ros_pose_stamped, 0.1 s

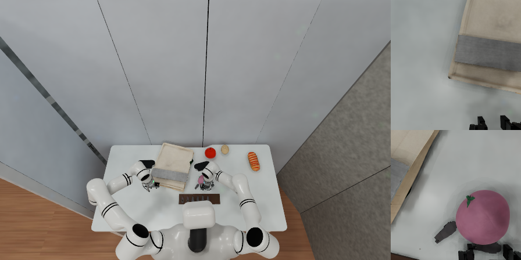R 367 -60 15, 4 1 -100, 23 -97 0, 48. L 333 271 132, 11 0 -99, 1 -100 0, 28. Camera -83 1 1403, 55 1 -84, 0 -100 -1
right_pose: {position: {x: 0.3667, y: -0.0599, z: 0.0149}, orientation: {x: -0.993, y: -0.114, z: -0.019, w: 0.003}}
right_gripper: {position: 0.0483}
left_pose: {position: {x: 0.3331, y: 0.2705, z: 0.1317}, orientation: {x: -0.998, y: -0.003, z: -0.056, w: 0.002}}
left_gripper: {position: 0.0280}

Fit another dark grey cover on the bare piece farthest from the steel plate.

right_pose: {position: {x: 0.3668, y: -0.0601, z: 0.0129}, orientation: {x: -0.993, y: -0.114, z: -0.019, w: 0.002}}
right_gripper: {position: 0.0411}
